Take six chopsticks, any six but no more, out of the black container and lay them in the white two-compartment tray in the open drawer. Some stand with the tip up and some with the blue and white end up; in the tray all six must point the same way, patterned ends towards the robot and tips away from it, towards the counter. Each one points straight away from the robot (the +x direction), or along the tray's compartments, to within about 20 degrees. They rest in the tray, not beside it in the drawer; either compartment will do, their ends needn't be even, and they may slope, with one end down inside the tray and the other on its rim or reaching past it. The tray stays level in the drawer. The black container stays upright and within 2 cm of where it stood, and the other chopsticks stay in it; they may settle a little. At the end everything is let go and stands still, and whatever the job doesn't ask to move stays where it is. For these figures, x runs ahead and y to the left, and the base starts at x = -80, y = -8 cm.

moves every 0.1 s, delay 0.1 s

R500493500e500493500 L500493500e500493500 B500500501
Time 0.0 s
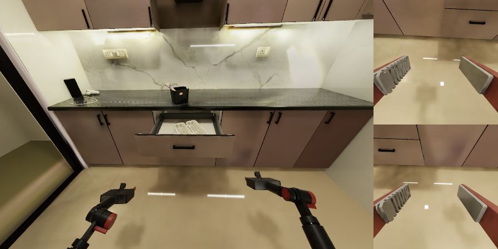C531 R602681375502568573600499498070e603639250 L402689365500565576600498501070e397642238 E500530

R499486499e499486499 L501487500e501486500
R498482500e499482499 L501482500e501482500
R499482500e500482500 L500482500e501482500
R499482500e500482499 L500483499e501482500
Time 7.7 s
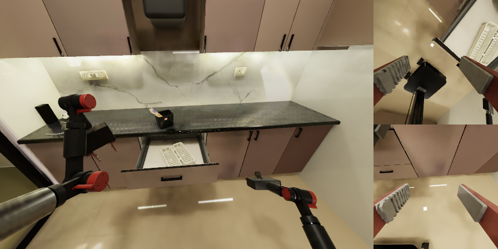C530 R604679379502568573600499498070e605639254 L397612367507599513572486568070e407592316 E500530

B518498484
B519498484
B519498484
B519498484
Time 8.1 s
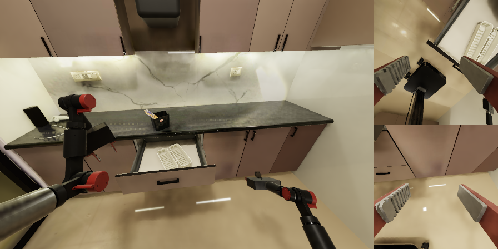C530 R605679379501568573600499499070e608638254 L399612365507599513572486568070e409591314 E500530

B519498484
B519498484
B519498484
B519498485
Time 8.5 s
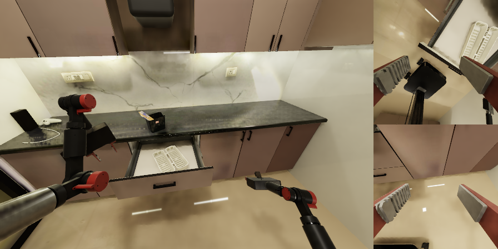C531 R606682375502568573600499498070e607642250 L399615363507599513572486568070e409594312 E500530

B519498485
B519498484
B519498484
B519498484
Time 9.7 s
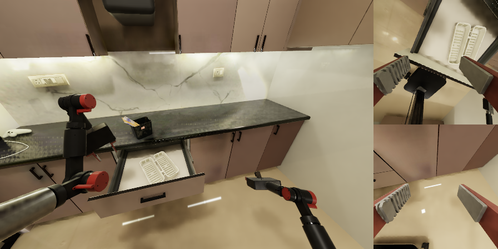C530 R605675379502568573600499498070e606635254 L398608367507599513572486568070e409588316 E500530

B519498484
B519498485
B519498485
B519498484
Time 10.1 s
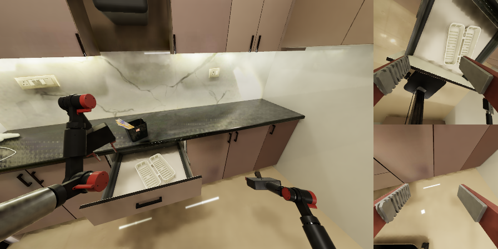C530 R603680379502568573600499499070e605640254 L397613366507599513572486568070e407592315 E500530

B519498484
B519498484
B519499484
B519499484
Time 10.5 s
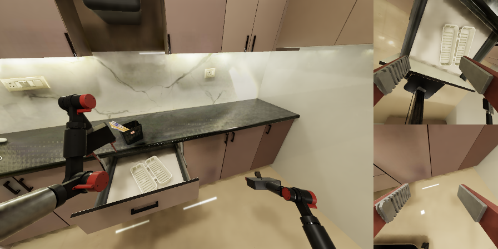C531 R605681377502568573600499499070e606641252 L398614364507599513572486568070e408594313 E500530

B519499484
B519498484
B519498484
B519498485
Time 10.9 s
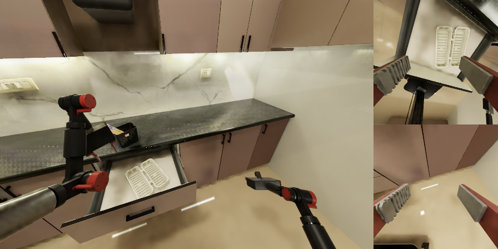C530 R605680376502568573600499498070e607640251 L399613364507599513572486568070e409592313 E500530

B519498485
B519498484
B519498484
B519498484
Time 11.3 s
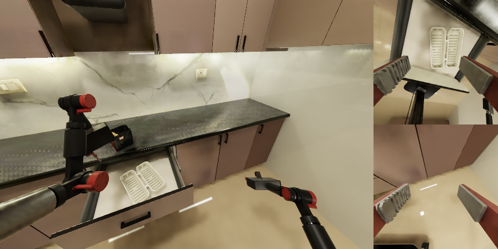C530 R603677376503568573600499497070e603637251 L396610367507599513573486567070e406589315 E500530

B519499484
B519499484
B519499484
B519498484
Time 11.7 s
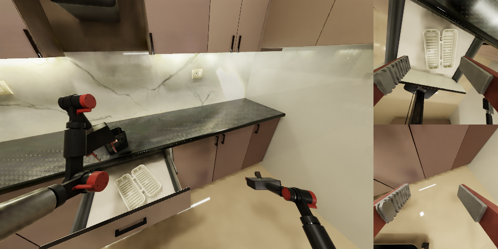C530 R604678379502568573600499498070e605637255 L397610368507599513572486568070e407590317 E500530

B519498484
B519498484
B519498484
B514499489
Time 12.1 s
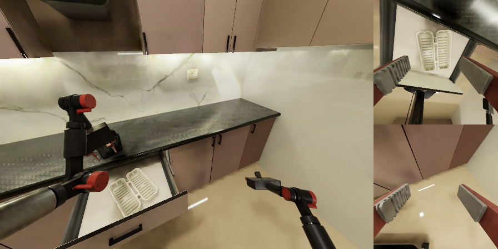C530 R604679378502568573600499498070e605639253 L397612366507599513573486567070e407591315 E500530

B509499493
hold
hold
hold
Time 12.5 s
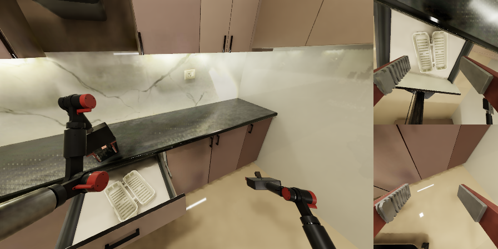C531 R604686375502568573600499498070e605645250 L398618363507599513572486568070e408598312 E500530

hold
hold
L496503504503497502463
L492505508507495504463
L489507511510492506461
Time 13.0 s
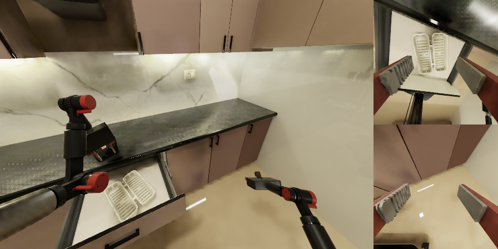C531 R604686375502568573600499498070e605645250 L396619364505599516571485569055e408600311 E500530

L487508512512489507473
L486507511515487509485
L484506509517486511494
L485504506518485512500
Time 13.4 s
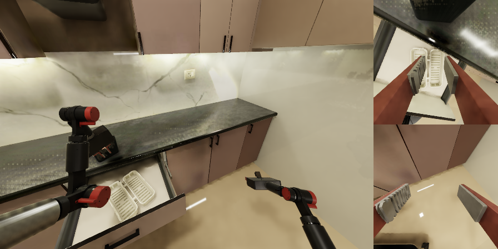C531 R604686375502568573600499498070e605645250 L391622370489593536560478577025e409610306 E500530

L485502503518484512500
L486499500518485512500
L486497497518485513500
L486495495518486513500
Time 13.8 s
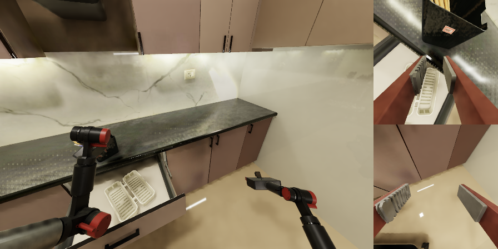C531 R604686375502568573600499498070e605645250 L384621371463576554546465581023e411624295 E500530

L486493494518487513500
L484491492519487513500
L483490492519487513500
L480489493519488513500
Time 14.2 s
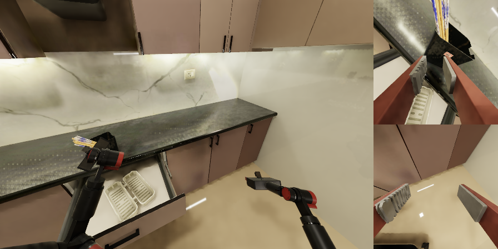C531 R604685375502568573600499498070e605645250 L378618369440550562537448577023e410635281 E500530

L478488494520489514500
L475489497519491513500
L473489501517493512500
L471492507512495509500
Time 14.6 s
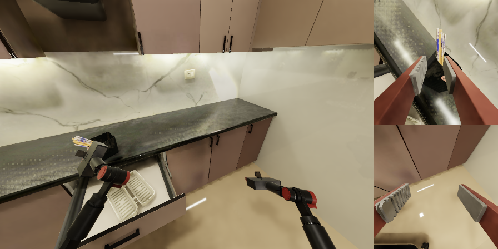C531 R604685375502568573600499498070e605645250 L368613368424519562537433565023e404641270 E500530

L471496512508497506500
L478498511504498503500
L485499509
L493499505
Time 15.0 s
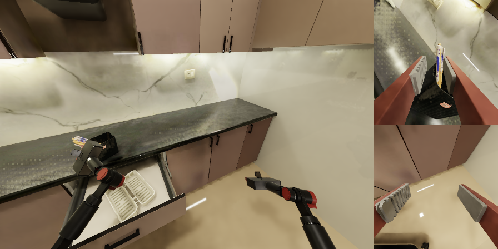C531 R604685375502568573600499498070e605645250 L358611372420507560539430560023e397641269 E500530

L498499501
hold
hold
L498498502502498503500
L497495504503495506500
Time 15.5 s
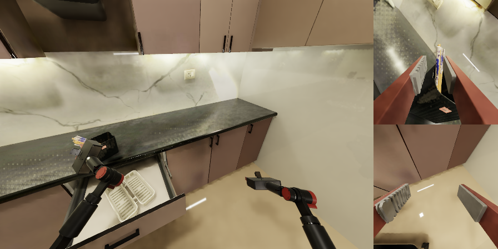C531 R604685375502568573600499498070e605645250 L356611373420506559539429559023e396641270 E500530

L495495506502494506500
L493495506501495505500
L492497505501497503500
L493498505
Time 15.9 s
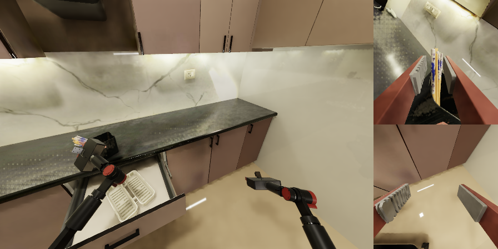C531 R604685375502568573600499498070e605645250 L354610375416498554540431560023e396639274 E500530

L496499502
hold
L500500500500501500483
L500500500500501500483
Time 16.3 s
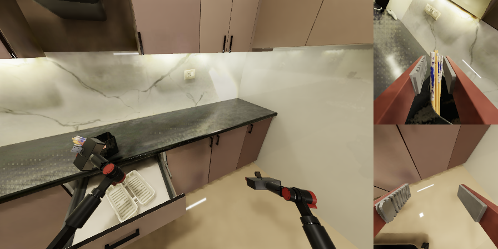C531 R604685375502568573600499498070e605645250 L353609376415497553540431560019e395638274 E500530

L500499500500500500491
hold
hold
hold
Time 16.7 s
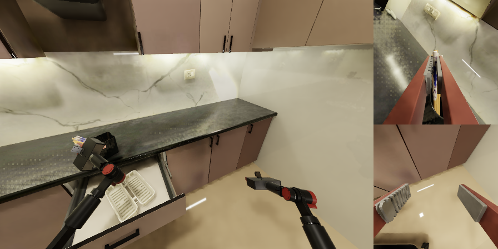C531 R604685375502568573600499498070e605645250 L353609376416497553540431560005e395639274 E500530

L499496498500500500507
L497492496
L494487493
L493484491
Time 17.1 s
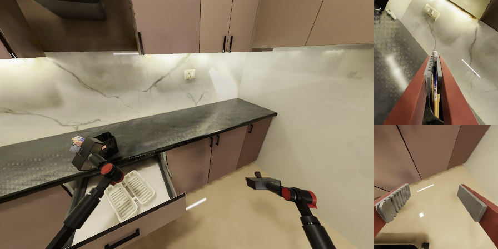C531 R604685375502568573600499498070e605645250 L352607375416497554540431560005e395639274 E500530

L493485490500500500490
L493486491
L496492495
L499497499
